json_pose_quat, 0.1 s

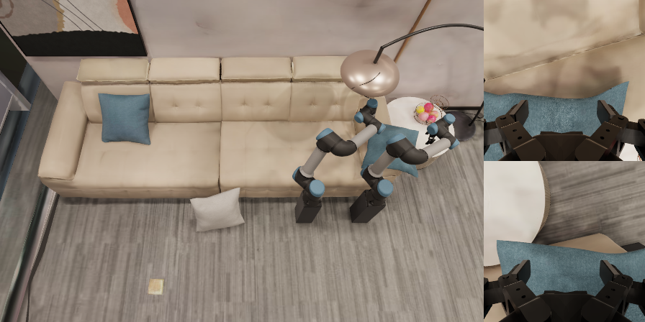R 393 -635 689, 2 7 -100, -97 24 0, 85. L 511 -197 687, -6 -19 -98, 96 -29 0, 85. Camera -959 813 2968, 46 0 -89, -1 -100 0
{"right": {"position": [0.393, -0.635, 0.689], "rotation": [0.030, -0.615, 0.788, 0.021], "gripper": 0.085}, "left": {"position": [0.511, -0.197, 0.687], "rotation": [0.060, 0.798, 0.594, -0.081], "gripper": 0.085}}

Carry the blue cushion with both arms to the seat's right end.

{"right": {"position": [0.395, -0.664, 0.606], "rotation": [0.032, -0.617, 0.786, 0.024]}, "left": {"position": [0.519, -0.193, 0.597], "rotation": [0.035, 0.798, 0.599, -0.053]}}
